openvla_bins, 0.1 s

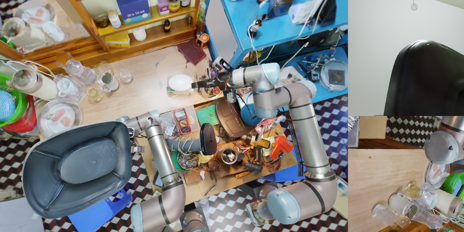R 98 -137 825, -80 2 60, -58 20 -79, 34. L -174 112 628, 10 -16 -98, -99 -2 -10, 60. Camera 1229, 0 -15 -99

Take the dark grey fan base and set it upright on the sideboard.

128 128 128 128 128 128 103 128 128 128 128 128 128 61
